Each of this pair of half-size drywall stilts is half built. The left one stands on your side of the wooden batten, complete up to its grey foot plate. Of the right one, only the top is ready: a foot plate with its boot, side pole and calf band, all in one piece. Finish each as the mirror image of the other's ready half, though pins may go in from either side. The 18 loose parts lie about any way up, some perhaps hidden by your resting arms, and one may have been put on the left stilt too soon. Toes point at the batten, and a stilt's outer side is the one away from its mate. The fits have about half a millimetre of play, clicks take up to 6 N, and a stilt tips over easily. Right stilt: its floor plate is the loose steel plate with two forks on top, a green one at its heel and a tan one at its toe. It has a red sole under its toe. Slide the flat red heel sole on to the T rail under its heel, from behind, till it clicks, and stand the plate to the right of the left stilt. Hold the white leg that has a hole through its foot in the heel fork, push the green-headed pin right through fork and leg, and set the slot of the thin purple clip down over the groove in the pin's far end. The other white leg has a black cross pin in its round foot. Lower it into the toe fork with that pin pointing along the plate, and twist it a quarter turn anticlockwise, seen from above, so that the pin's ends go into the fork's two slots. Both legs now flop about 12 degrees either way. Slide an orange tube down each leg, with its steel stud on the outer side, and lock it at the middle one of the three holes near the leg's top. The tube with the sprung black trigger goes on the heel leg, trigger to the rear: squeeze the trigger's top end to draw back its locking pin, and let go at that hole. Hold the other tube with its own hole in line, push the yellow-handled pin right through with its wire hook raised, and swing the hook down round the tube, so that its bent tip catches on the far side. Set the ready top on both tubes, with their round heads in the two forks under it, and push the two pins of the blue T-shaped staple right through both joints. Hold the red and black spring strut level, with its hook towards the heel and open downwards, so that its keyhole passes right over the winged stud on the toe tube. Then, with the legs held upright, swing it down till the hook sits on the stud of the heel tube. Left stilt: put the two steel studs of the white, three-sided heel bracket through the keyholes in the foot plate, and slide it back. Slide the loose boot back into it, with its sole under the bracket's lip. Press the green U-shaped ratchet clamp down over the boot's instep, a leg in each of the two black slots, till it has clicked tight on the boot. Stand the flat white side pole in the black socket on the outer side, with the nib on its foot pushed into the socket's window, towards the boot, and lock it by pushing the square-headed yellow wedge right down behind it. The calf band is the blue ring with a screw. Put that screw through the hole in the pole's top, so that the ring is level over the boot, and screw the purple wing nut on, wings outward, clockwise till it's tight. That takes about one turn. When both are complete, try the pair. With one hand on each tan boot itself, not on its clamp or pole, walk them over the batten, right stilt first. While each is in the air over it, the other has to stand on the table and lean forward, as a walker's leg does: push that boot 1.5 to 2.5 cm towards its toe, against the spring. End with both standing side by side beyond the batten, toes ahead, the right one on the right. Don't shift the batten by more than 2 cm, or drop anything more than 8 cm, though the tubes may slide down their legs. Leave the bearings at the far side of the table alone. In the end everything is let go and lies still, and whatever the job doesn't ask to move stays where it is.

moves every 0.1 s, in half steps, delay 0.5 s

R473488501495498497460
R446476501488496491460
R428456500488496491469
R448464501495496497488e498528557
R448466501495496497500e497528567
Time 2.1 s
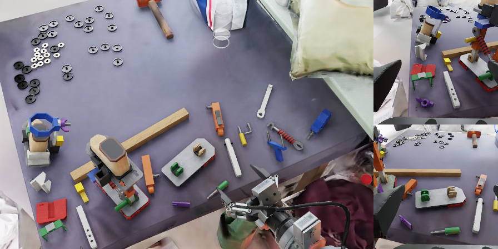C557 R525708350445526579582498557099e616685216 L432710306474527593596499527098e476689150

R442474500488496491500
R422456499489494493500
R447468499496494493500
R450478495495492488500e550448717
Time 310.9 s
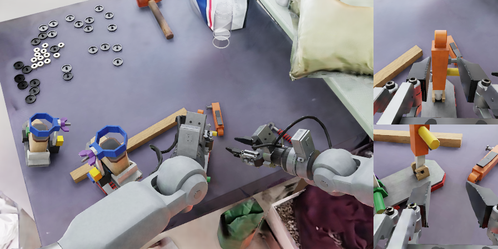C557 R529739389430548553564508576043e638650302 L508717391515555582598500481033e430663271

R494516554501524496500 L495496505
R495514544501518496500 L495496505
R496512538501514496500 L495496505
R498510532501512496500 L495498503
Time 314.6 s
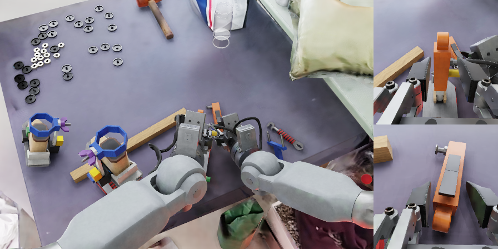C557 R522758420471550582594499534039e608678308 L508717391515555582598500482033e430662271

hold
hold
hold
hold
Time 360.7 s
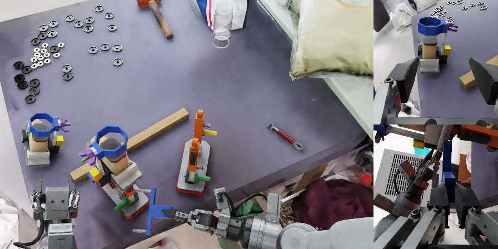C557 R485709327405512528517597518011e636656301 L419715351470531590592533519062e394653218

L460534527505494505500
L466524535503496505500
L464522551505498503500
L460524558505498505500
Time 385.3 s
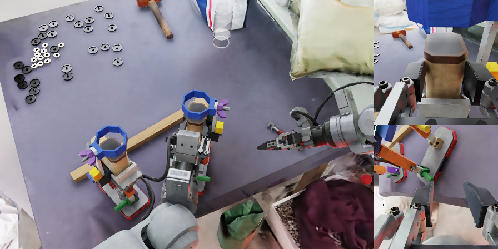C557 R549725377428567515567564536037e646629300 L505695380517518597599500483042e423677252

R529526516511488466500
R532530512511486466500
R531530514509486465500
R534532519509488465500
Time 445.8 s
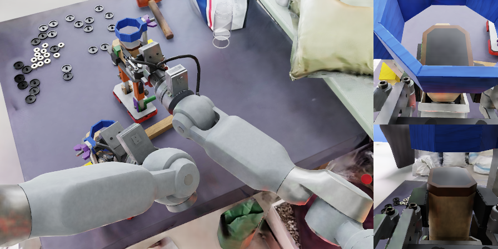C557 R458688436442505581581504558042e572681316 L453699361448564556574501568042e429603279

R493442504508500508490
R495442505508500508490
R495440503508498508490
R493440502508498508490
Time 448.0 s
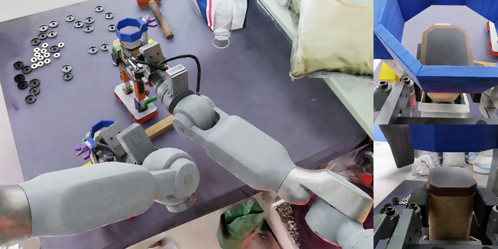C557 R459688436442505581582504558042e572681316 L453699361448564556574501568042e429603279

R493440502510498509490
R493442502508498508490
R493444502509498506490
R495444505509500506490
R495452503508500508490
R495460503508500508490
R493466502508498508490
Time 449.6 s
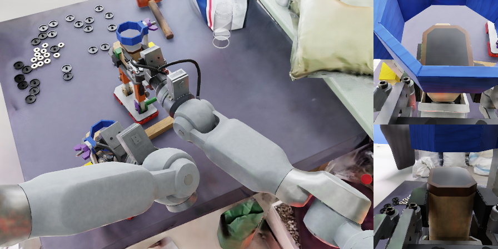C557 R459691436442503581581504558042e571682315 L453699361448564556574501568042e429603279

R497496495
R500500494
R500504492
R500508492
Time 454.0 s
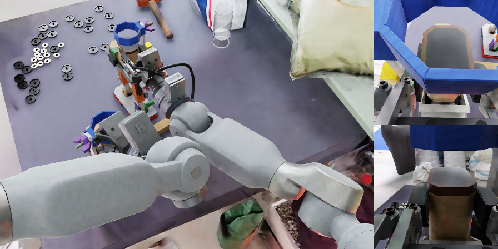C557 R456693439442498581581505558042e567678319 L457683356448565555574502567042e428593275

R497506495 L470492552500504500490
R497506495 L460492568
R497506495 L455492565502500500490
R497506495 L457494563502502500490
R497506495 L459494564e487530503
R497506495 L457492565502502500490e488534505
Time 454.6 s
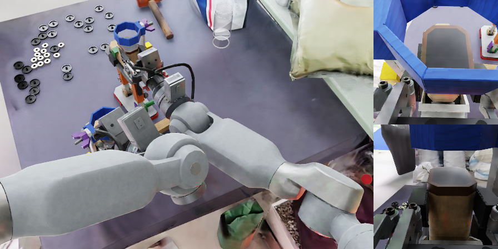C557 R456693439442498581581505558042e567678319 L456682359449565556575502566042e428593275

R497506495 L457494565
R497506495 L459490566502502500490
R497506495 L460488568502504500490
R497506495 L460490568e499534510
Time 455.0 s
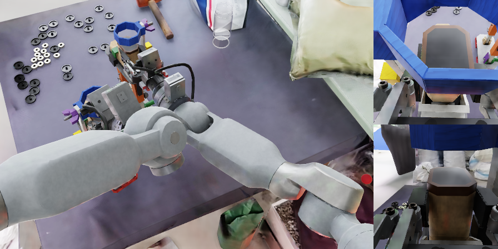C557 R456693439442498581581505558042e567678319 L449682372451565557577502564042e426596275

R497506495 L457490565502502500490e501542513
R497506495 L459492564
R497506495 L460490566502502499490
R497506495 L462488569
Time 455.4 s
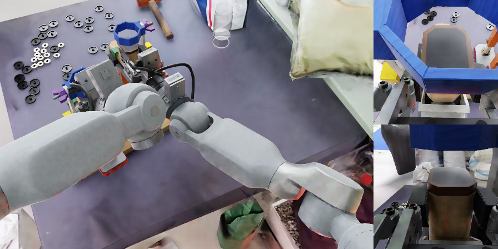C557 R456693439442498581581505558042e567678319 L441681385452566559579502561042e425601276

R497506495 L457488565504502501490e516538518
R497506495 L467488539e506534510
R497506495 L479510519
R497506495 L490528516
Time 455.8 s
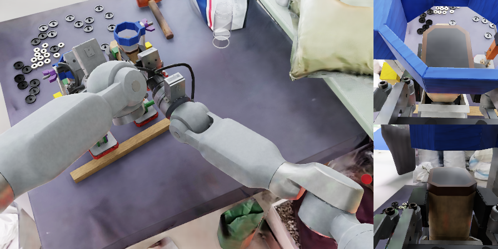C557 R456693439442498581581505558042e567678319 L434681397455566560581502559042e426607278

R497506495 L497524512
R497506495 L499520506e501528502
R497506495 L495516505e498530501
R497506495 L496522501
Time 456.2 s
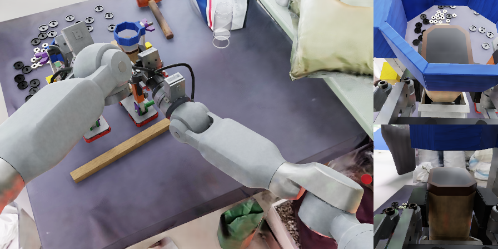C557 R456693439442498581581505558042e567678319 L428680407455565562582502557042e429613281

R497506495 L496512501
R497506495 L497504503
R497506495 L497504505
R497506495 L497508503e498522500
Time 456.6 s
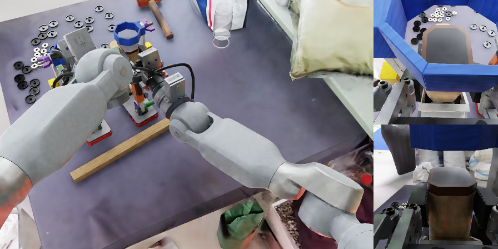C557 R456693439442498581581505558042e567678319 L428686409456565562582502557042e429617282

R497506495 L497510503e498524500
R497506495 L500512502
R497506495 L498508501
R497506495 L497500503
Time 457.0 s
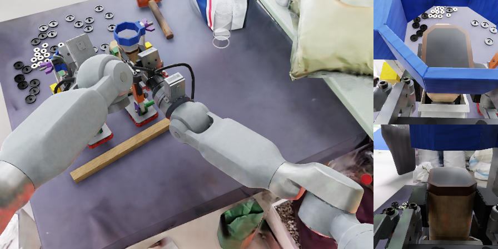C557 R456693439442498581581505558042e567678319 L428690409456565561582502557042e429620282

R497506495 L497494503
R497506495 L497492503
R497506495 L499492504
R497506495 L499492504
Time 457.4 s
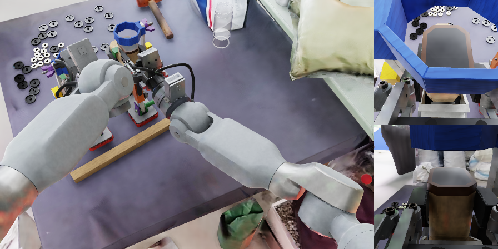C557 R456693439442498581581505558042e567678319 L428693409456565561582502557042e429624282

R497506495 L497492503
R497506495 L497492503
R497506495 L499492504
R497506495 L499500504
R497506495 L499508504
R497506495 L500516502
R497506495 L502518500
R497506495 L501508502
R497506495 L499506504e499518498
R497506495 L498508501e499522498
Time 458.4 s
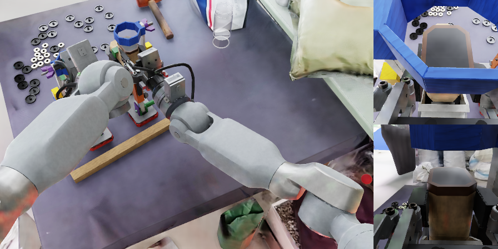C557 R456693439442498581581505558042e567678319 L428693409455565562582502557042e429624282

R497506495 L499510498
R497506495 L495510497
R497506495 L495508497
R497506495 L495510497
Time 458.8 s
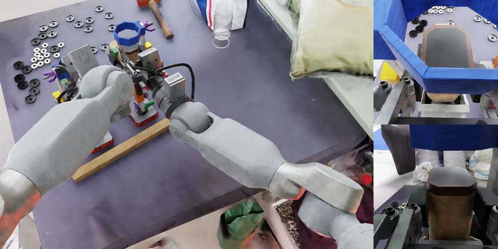C557 R456693439442498581581505558042e567678319 L428697409455565562582502557042e429626282

R497506495 L499508496
R497506495 L501506496
R497506495 L501506496
R497506495 L501506496
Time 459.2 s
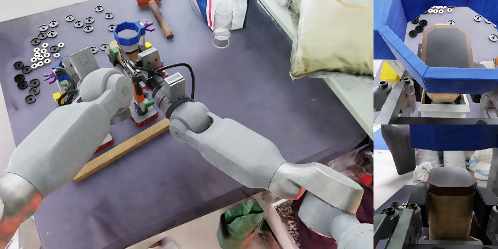C557 R456693439442498581581505558042e567678319 L427698409455565562582502557042e429629282

R497506495 L501506496
R497506495 L501506496
R497506495 L500506498
R497506495 L500506498
R503506488 L500508498
R509504482 L500510498
R510502476 L502508499498500500514
R511502474 L502508499498500500511
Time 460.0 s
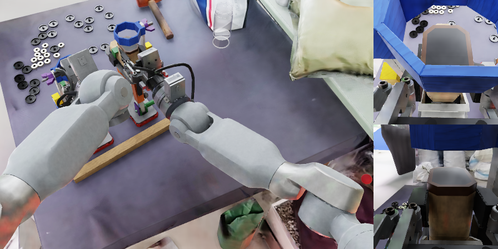C557 R456693439442498581581505558042e568678319 L426698409455564562582501557042e429629281

R504502483498498500514 L503508497498500500508
R500504492498498500510 L507514496
R499502496500500500508 L507514496
R500492500 L507514496
R500490500 L509514496
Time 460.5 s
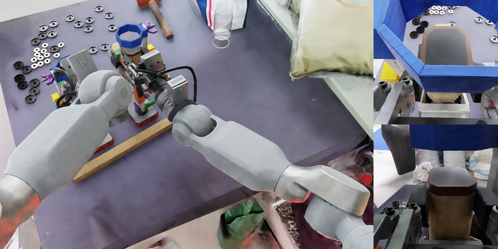C557 R458693436442498581581505558042e571679318 L426698409455564562582502558046e429629281

R498490500 L509514496
R498490500 L507512496
R498490500 L515500483
R498490500 L523486473
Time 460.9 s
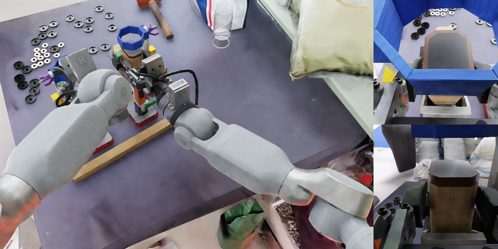C557 R459695434441500581581505558051e573680317 L425698409454564562581502558051e429629281

R511490482 L530476471e475500483
R525492465 L533476469e477504484
R534496455 L536484466
R530494454 L535482468
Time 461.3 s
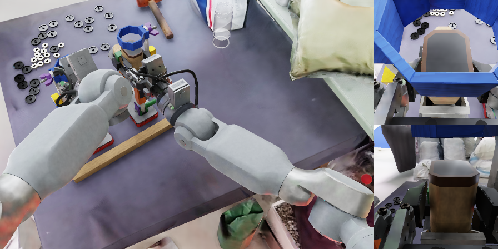C557 R459695434442500581581505558051e573680317 L426698408454564562581502558051e428629281

R528490454 L535470468
R530490456 L534464465
R536484449 L537458462
R536478447 L536458464
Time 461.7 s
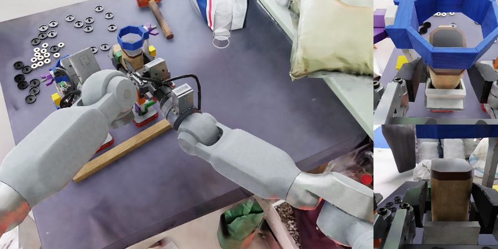C557 R462695430442499581581505558051e578682315 L429692403454564562581502559051e424628278

R531476452 L530466471
R524478463 L525476475
R522482470 L519482480
R519484476 L517486484
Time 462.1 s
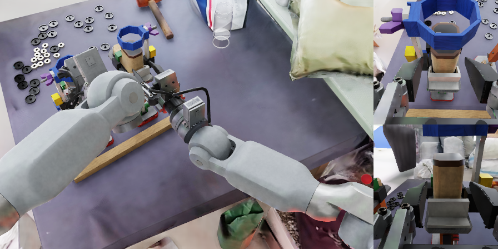C557 R469694421442499581581505558051e588683311 L434684396454564562581502558051e421624276

R515486481 L514492485
R512488486 L511496488e499474498
R511490488 L511498490e500468498
R511490490 L508494492
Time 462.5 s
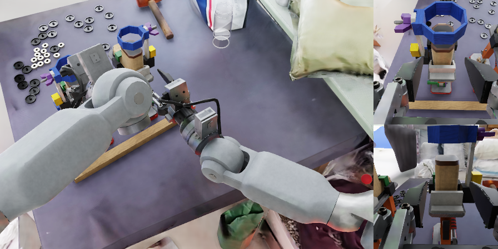C557 R474692412441499581581504558051e598684307 L439676391454564562581502558051e419620274

R511490490 L513498491
R513490491 L511500488
R510492492 L508502492e502474499
R505494497 L505504495e502476499
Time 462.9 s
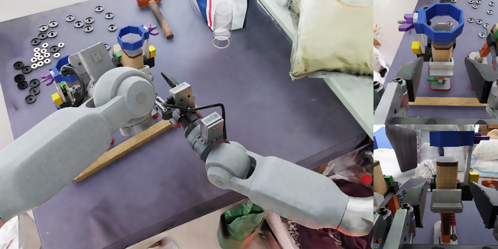C557 R477690408441499581581505559051e601683306 L441674389455564562581501558051e418618274

R502494500 L503504497
R503496503 L507510498
R503494503 L507510498
R503494503 L507510498
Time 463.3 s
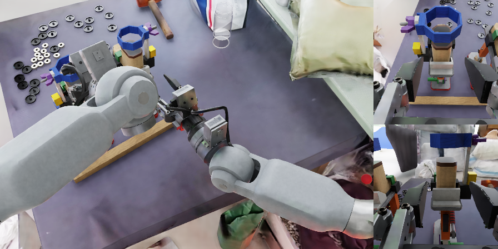C557 R479689406441499581581505559051e604683305 L442671387455564562581502558051e419614274

R503494503 L507510498
R501496502 L505510497
R501496502 L503508497
R501496502 L502506499
R501496502 L502506499
R501496502 L500506498
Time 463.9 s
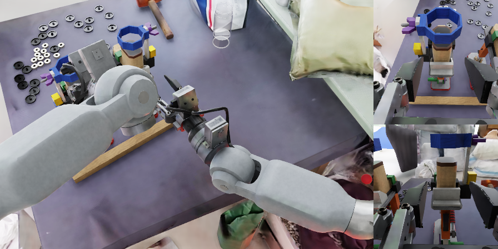C557 R479689405441499581581505559051e605683305 L442671387455564562581502558051e419611273

L500506498
L500506498
L500506498
L500506498
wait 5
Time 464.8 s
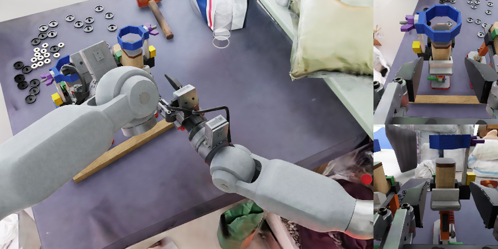C557 R479689406442499581581505558051e605683305 L442671387455564562582502558051e419611273

hold
hold
hold
hold
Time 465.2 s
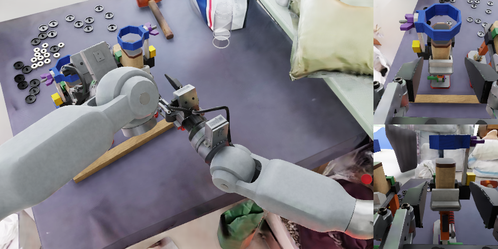C557 R479689406441499581581505558051e605683305 L442672387455564562582502558051e419611273

hold
hold
hold
hold
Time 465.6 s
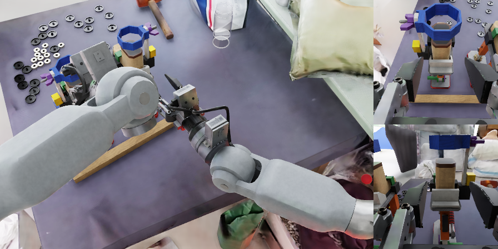C557 R479689406441499581581505558051e605683305 L442672387455564562582502558051e419611273

hold
hold
hold
hold
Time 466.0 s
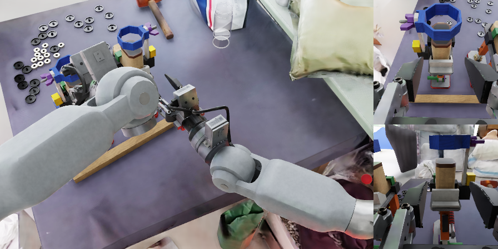C557 R479689406441499581581505558051e605683305 L442672387455564562582502558051e419611273

done
